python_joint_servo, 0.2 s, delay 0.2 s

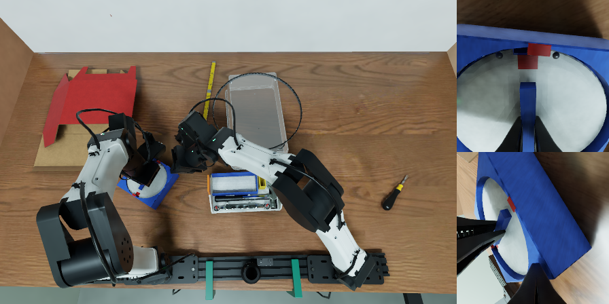R joints 50 133 98 -22 -40 48, 276 230 64, -21 73 -65, 14 -63 -76, 0. L joints 12 94 56 -53 0 39, 258 311 59, 0 1 -100, -44 -90 -1, 9. Camera 32 53 820, 37 2 -93, 0 -100 -2
right.servo_j([0.869, 2.324, 1.704, -0.389, -0.701, 0.834])
right.gripper.move(0.000)
left.servo_j([0.205, 1.634, 0.984, -0.932, -0.008, 0.683])
left.gripper.move(0.009)

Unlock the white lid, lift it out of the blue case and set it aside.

right.servo_j([0.869, 2.325, 1.652, -0.404, -0.639, 0.846])
left.servo_j([0.197, 1.639, 0.986, -0.943, 0.002, 0.795])
left.gripper.move(0.000)
